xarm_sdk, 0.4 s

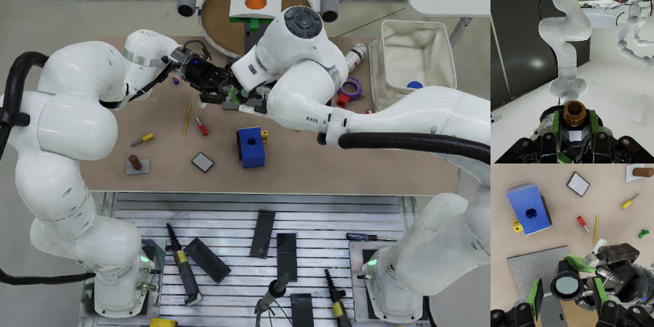R 357 37 294, 19 31 -93, 5 94 33, 60. L 365 50 263, -56 -82 6, 82 -57 -2, 33. Camera -245 18 1165, 42 2 -91, 2 -100 -1
right.set_servo_cartesian([356.5, 36.6, 293.8, 160.5, 9.4, 173.7])
right.set_gripper_position(580)
left.set_servo_cartesian([364.7, 49.5, 263.1, -19.1, 86.4, -143.6])
left.set_gripper_position(320)

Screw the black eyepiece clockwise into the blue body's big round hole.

right.set_servo_cartesian([357.8, 39.0, 289.4, 160.5, 9.6, 173.6])
right.set_gripper_position(587)
left.set_servo_cartesian([364.9, 49.6, 263.2, -19.2, 86.3, -143.6])
left.set_gripper_position(0)
